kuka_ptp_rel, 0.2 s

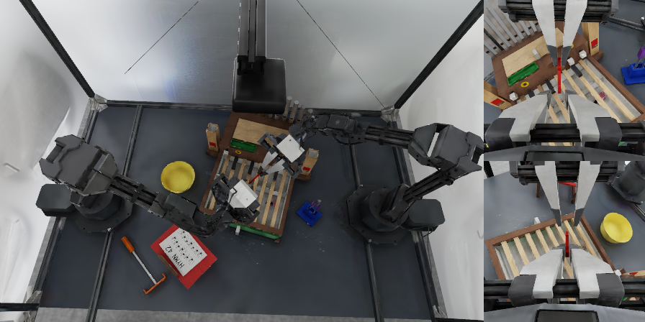R joints -31 -2 28 64 55 -121, 61 -57 212, -50 66 -56, 63 72 29, 5. L joints -19 15 11 72 67 -92, 19 -12 199, 73 -48 -48, -65 -71 -27, 19. Camera -283 6 998, 43 0 -90, 4 -100 2

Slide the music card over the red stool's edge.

R: GRIP(0.0)
L: PTP_REL {A1 -0.44, A2 -0.37, A3 0.08, A4 -0.24, A5 0.46, A6 0.12}
L: GRIP(19.7)
